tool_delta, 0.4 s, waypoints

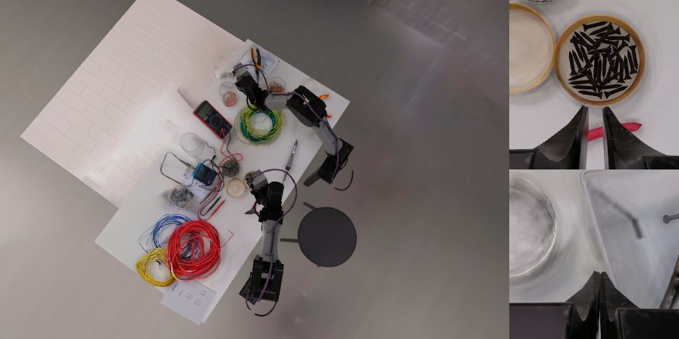R -47 1320 687, -36 40 84, 83 -28 49, 0. L 15 1284 155, -39 66 64, 86 2 51, 11. Camera 1351, 0 98 18, 100 0 0

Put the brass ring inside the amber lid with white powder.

R482499507501501492500 L500500500500500500499
